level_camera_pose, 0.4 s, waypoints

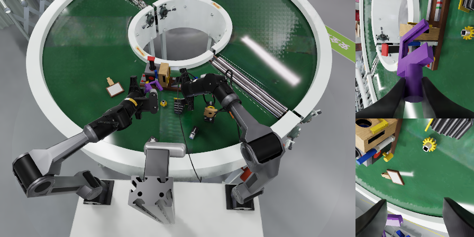R 1 721 508, -58 74 35, 20 55 -81, 61. L -132 681 482, 18 54 82, 4 83 -55, 18. Camera 921, 1 88 47, 100 -1 0
R500680377442574535520555419061 L467670370518554582504583445018

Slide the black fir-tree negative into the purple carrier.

R500680377443574535521555419062 L461667367524554580536572441000
